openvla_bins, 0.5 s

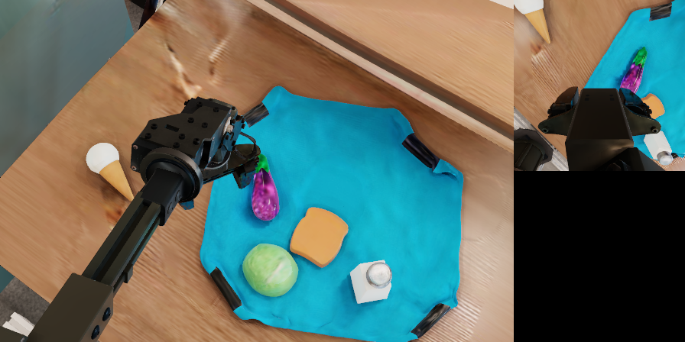R -46 17 708, -2 38 93, 92 -36 17, 56. Camera 754, 0 -39 -92

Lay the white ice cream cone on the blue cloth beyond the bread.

84 113 138 128 121 112 255
